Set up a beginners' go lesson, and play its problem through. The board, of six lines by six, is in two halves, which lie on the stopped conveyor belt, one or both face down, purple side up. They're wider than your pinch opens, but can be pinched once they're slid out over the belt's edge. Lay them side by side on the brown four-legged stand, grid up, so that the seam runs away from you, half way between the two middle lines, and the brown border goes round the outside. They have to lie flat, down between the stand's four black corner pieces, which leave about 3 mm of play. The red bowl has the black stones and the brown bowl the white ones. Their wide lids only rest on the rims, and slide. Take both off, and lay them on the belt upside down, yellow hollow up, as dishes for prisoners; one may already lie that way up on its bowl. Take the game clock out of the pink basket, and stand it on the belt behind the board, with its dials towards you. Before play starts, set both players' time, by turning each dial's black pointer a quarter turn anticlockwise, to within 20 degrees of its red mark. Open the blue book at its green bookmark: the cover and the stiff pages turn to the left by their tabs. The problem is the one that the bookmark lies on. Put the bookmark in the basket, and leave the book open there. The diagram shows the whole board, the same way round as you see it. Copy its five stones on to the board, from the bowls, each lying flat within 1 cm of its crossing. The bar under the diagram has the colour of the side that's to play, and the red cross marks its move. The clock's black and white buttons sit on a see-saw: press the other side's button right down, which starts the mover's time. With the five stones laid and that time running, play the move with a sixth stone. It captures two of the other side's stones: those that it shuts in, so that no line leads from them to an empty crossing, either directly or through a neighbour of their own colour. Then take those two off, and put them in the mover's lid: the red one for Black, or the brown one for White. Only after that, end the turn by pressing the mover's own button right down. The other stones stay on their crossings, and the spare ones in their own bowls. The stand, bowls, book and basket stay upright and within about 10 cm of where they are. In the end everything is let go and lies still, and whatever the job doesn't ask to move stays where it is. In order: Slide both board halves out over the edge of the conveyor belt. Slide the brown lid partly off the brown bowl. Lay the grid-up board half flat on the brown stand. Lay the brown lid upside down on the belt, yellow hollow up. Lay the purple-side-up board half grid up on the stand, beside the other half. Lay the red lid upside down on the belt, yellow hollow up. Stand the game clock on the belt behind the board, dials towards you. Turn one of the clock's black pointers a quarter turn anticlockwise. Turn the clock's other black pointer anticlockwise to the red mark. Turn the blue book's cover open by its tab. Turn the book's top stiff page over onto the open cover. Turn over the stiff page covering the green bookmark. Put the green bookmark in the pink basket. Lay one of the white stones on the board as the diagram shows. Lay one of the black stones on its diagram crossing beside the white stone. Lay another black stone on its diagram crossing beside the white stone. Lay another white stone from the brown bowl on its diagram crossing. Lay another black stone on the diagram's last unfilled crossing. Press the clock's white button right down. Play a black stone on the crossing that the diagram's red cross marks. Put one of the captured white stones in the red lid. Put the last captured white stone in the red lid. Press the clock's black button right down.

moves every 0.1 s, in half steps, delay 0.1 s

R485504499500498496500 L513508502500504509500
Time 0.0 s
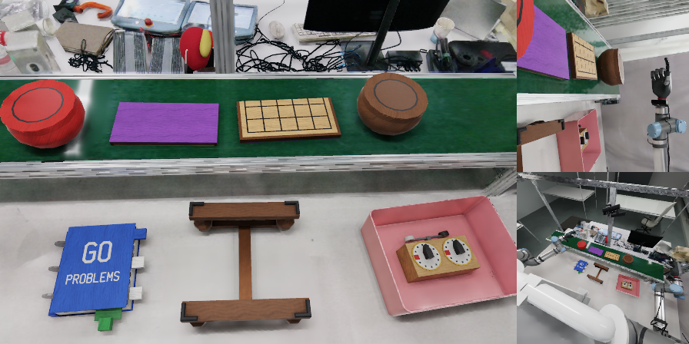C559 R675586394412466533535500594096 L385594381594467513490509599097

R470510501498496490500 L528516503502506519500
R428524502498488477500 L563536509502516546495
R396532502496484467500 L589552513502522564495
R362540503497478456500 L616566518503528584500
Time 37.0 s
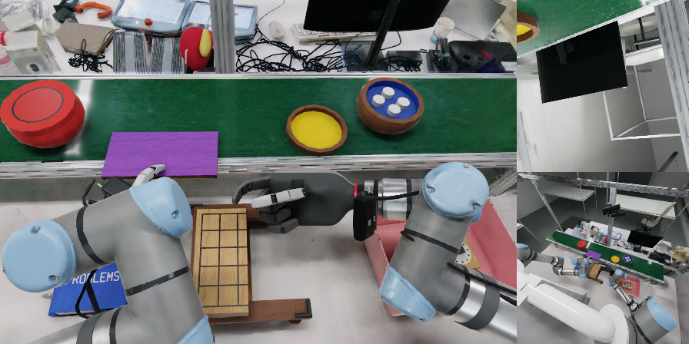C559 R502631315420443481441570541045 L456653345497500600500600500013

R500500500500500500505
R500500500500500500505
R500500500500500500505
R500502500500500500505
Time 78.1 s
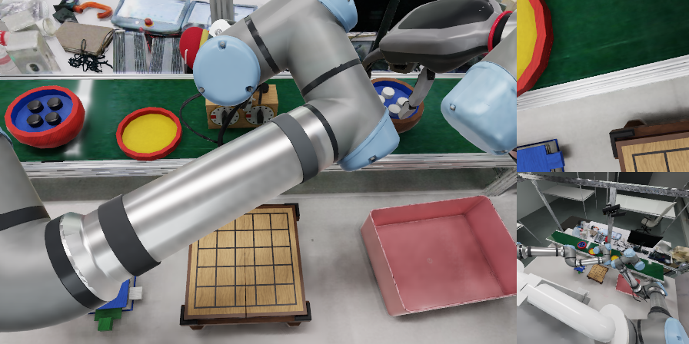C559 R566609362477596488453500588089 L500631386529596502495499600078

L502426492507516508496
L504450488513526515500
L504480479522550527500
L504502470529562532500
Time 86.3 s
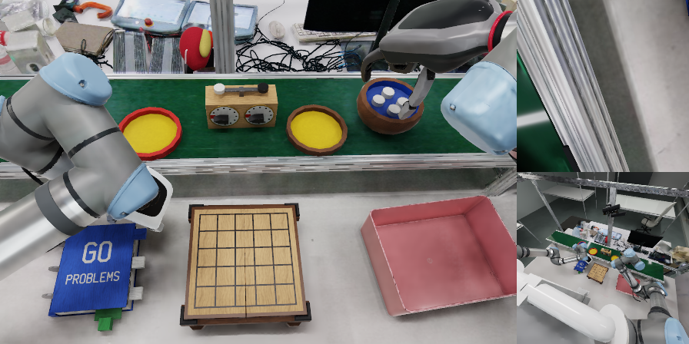C559 R566609362477596488453500588089 L438678325457588479589545508068

L500514496
L499504497
L499504497
L499504497
L499504497
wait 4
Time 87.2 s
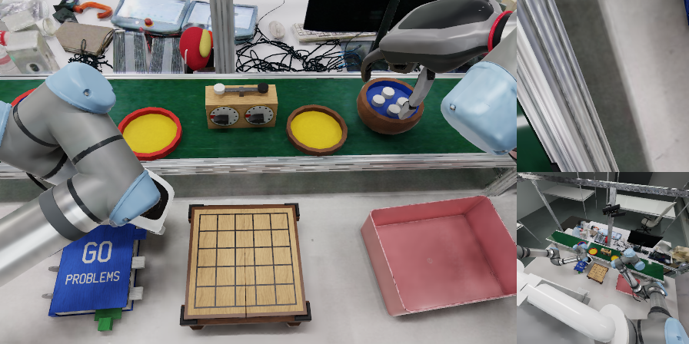C559 R566609362477596488453500588089 L438680325457588478589545508068

hold
L500516500
L500532500
L500550500
L500556500
L496548500
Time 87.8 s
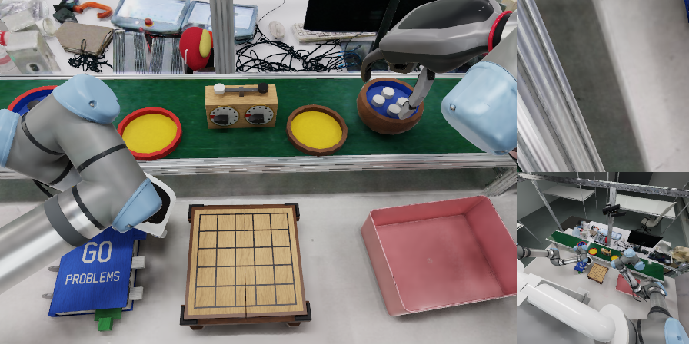C559 R566609362477596488453500588089 L438687325457588478589545508068

L491536500
L479516498
L470508496
L472490497
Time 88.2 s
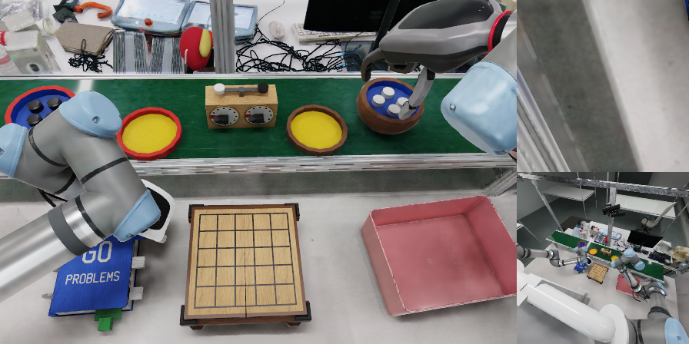C559 R566609362477596488453500588089 L436693324457588478589545508068

L479478503
L490450502501500498494
L495432502502500496494
L491408500502500492491
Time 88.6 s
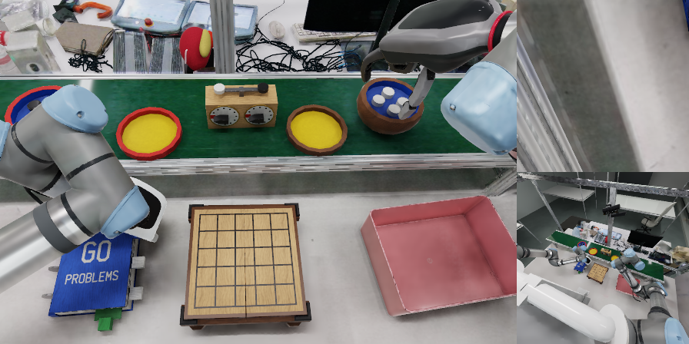C559 R566609362477596488453500588089 L433688324458588478589545508063

L485398499502500487493
L462388496501500480489
L445386493504500475492
L419392493504500470492
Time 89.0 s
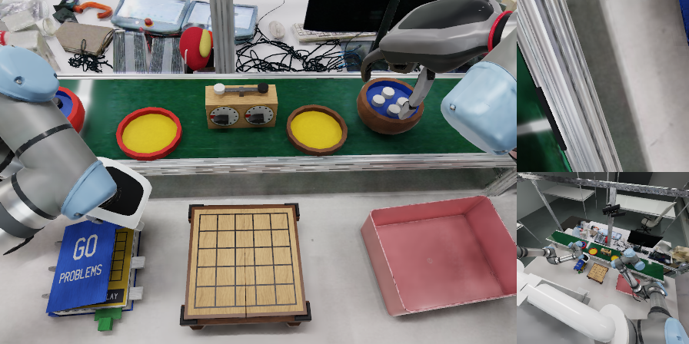C559 R566609362477596488453500588090 L429670323466592479593536508042

L407400489504500470495
L388418491503498472500
L383430488503498472500
L377454490502498474500
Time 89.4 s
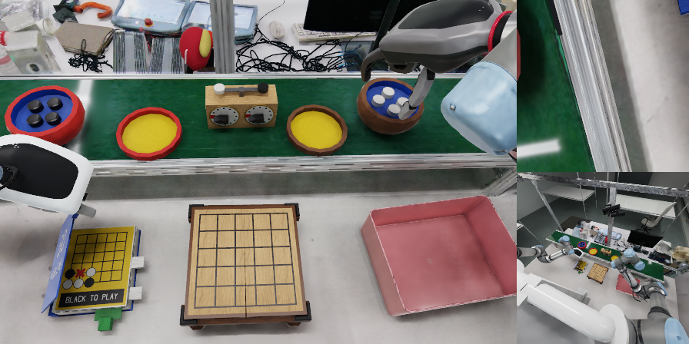C559 R566609362477596488453500588090 L412653321483597481598518509033

L380468489504500475500
L388488491502500479500
L395496490502500479500
L402512491501500480500
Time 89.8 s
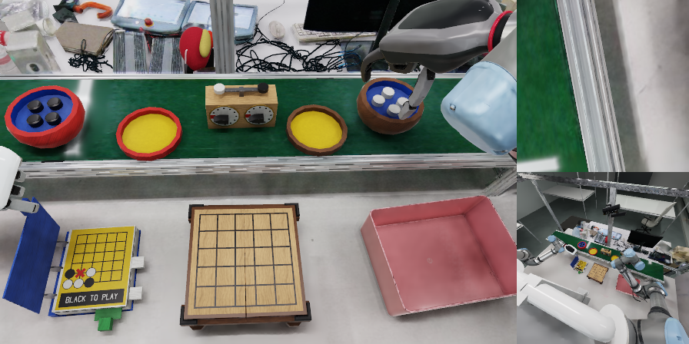C559 R566609362477596488453500588090 L390648319499598482600503509033

L400522490503498481500
L399540492502498479505
L396550493503498477505
L399570492502500474500
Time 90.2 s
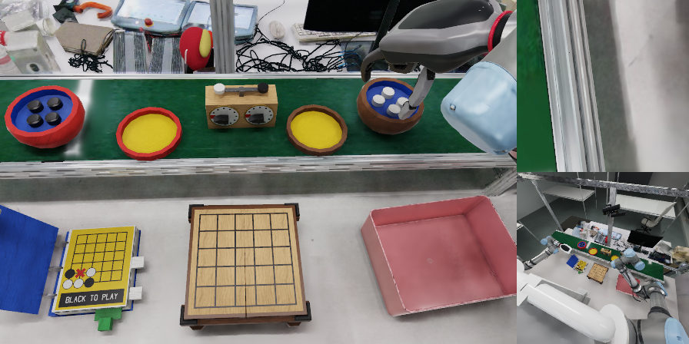C559 R566609362477596488453500588090 L372654317512598483599490509033

L403582492503500472500
L420594494503500472508
L436598495502500474508
L456594498502500479508
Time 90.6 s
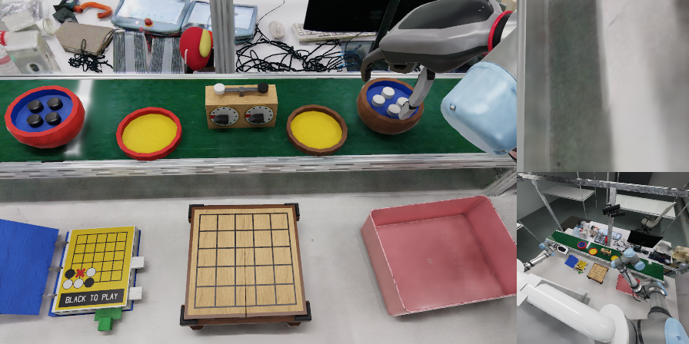C559 R566609362477596488453500588090 L355669316528595485596473509033

L469590500501500480508
L483580503502500483509
L489576504503500486508
L498564504504500488508
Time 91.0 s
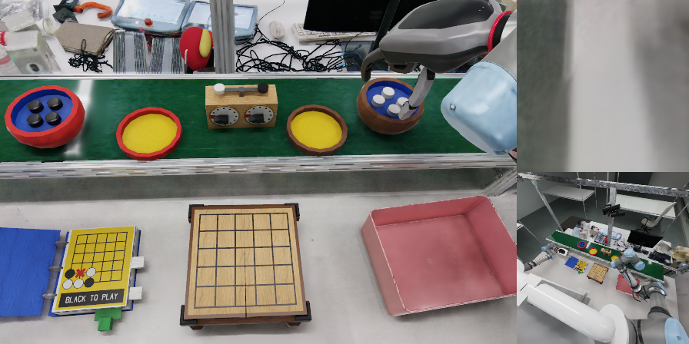C559 R566609362477596488453500588090 L349686315539591485592462509038

L503558504502500492507
L498542504501500494507
L492534503500500496506
L477514502502500496505
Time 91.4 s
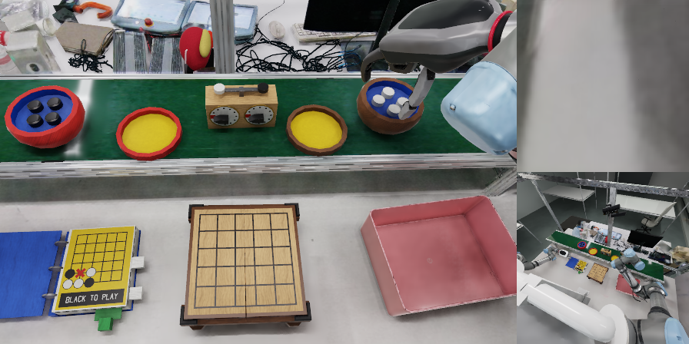C559 R566609362477596488453500588090 L349696315544589486590457508041

L467502499501500498505
L473466500500500500505
L487442503500500500505
L500432504500500500505
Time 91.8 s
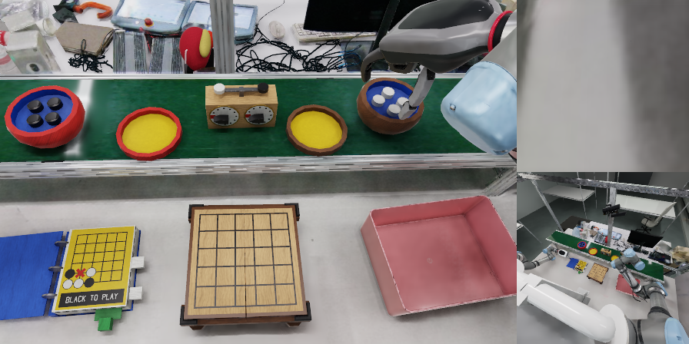C559 R566609362477596488453500588090 L344695315544589486590456508042

L500446504500500500505
L501470503500500500505
L501486503500500500505
L499496502500500500505
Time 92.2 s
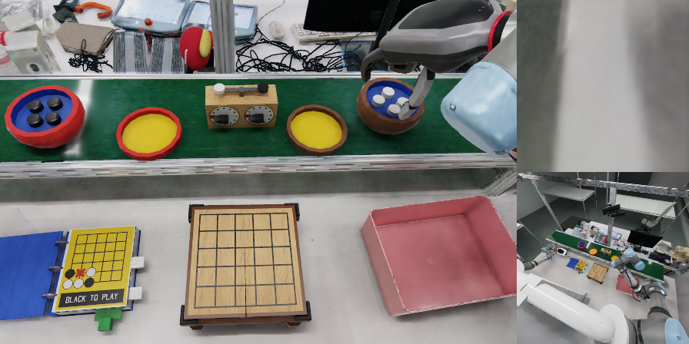C559 R566609362477596488453500588090 L344687315544588486590456508042

L499496502500500500505
L501496503502500501505
L501498503502500501505
L501498503500500500505
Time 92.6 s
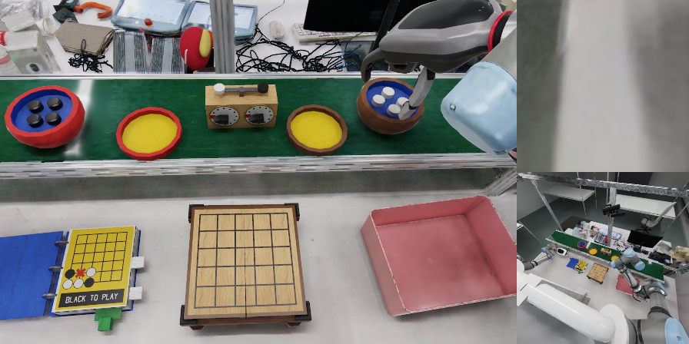C559 R566609362477596488453500588090 L344687315544589486590457508042

L499498502500500500505
hold
hold
hold
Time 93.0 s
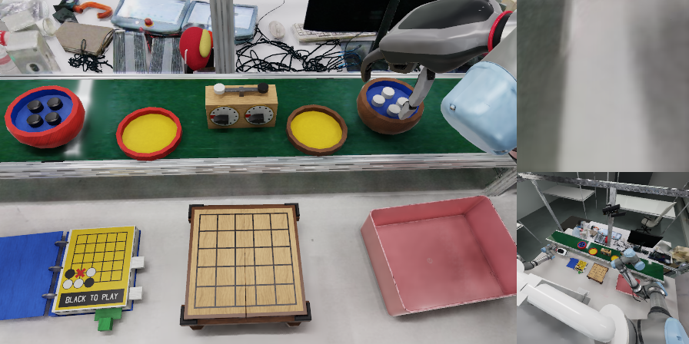C559 R566609362477596488453500588090 L344686315544589486590457508042

hold
L514500498497496501500
L530498497494494504500
L569492492487488509500
L595488489480484513500
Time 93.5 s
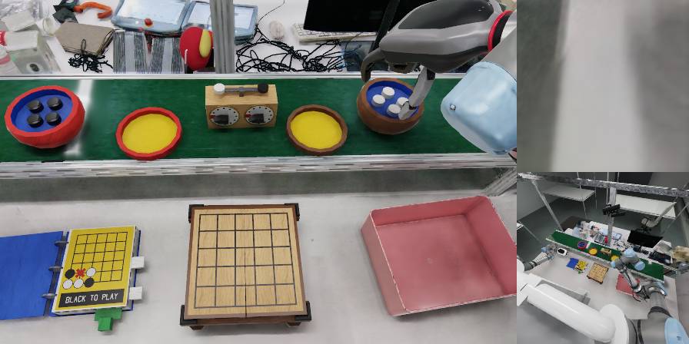C559 R566609362477596488453500588090 L347686315543589485590458512042

L617484485479480516500
L618484487478480518500
L621484487479482521500
L619486486478484522500
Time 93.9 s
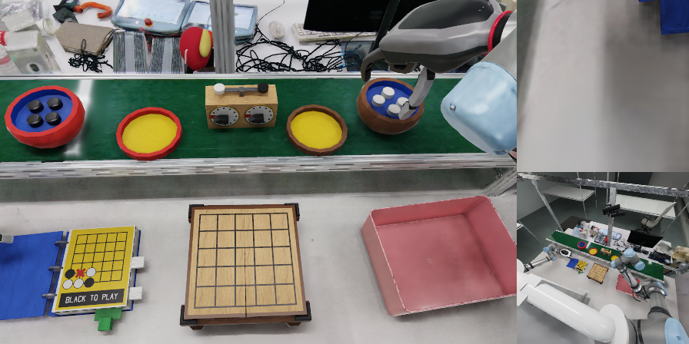C559 R566609362477596488453500588090 L367683313536591478591471528042

L619486486477484524500
L622484489477486524500
L622484489478486527505
L622482489479488528505
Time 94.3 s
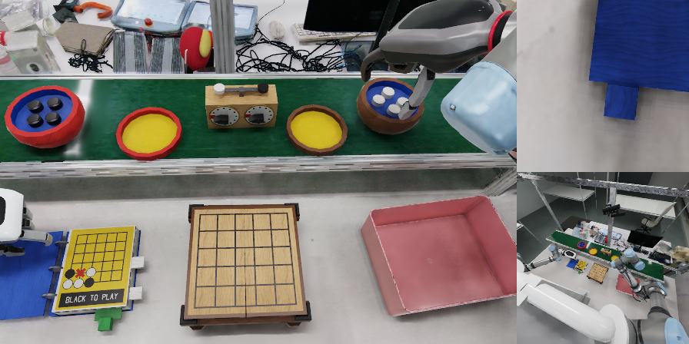C559 R566609362477596488453500588090 L389681311524591467591490540042

L624482488479490530510
L626482489478492531510
L631482487476494535512
L636480487475496537510
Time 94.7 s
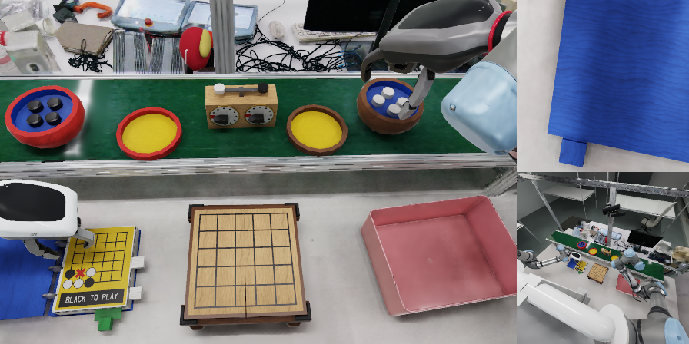C559 R566609362477596488453500588090 L411678309509589455587514546048

L631484487475498537507
L629486488475498537505
L603510491481500529505
L580534493486500520505
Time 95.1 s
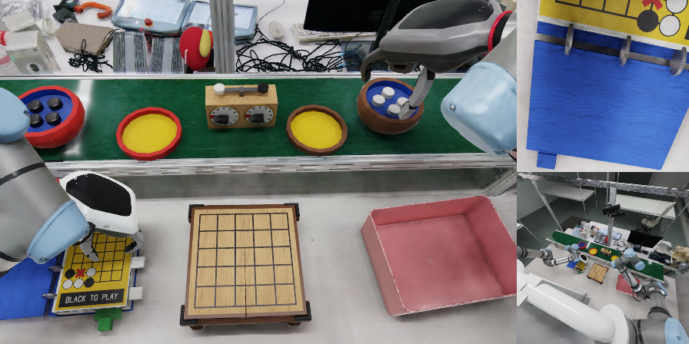C559 R566609362477596488453500588090 L434675307490581442580541544052

L540548496493500510505
L521546497496500504505
L505528498500500500505
L503514499500500500505
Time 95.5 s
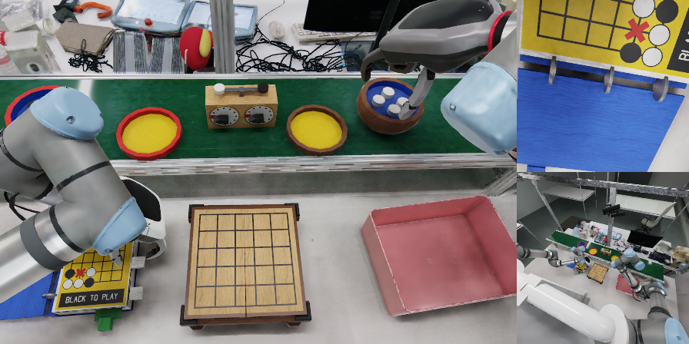C559 R566609362477596488453500588090 L441681306485577438577549542053

hold
hold
hold
hold
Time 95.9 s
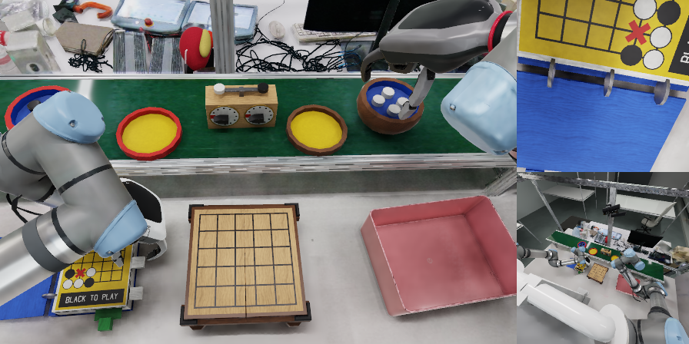C559 R566609362477596488453500588090 L441683306485577438577549542053

L503516499
L503530499
L500548500
L498556499
L494552499
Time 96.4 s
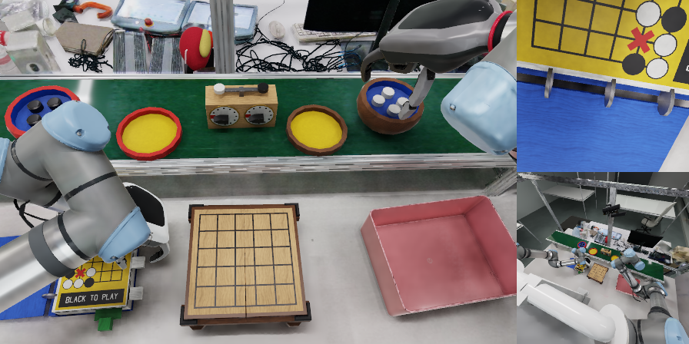C559 R566609362477596488453500588090 L442689306485577438577548541053

L492540498
L479522496
L470510496
L468496497500502500500
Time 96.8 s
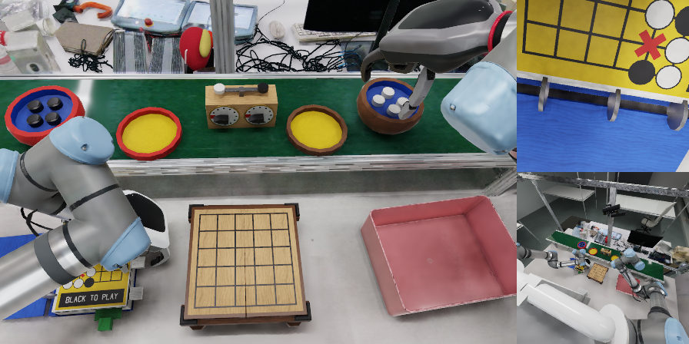C559 R566609362477596488453500588090 L440695306485577438577549541053

L470486501499504497500
L485464504496510494495
L493444505493514487495
L496420507492518485493
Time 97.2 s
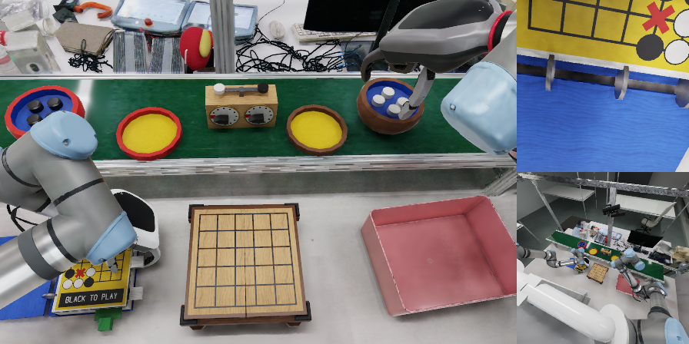C559 R566609362477596488453500588090 L436692305484576437580547537053

L489410508491520482494
L476396504496516478492
L463390502499510475495
L440390495503502472494
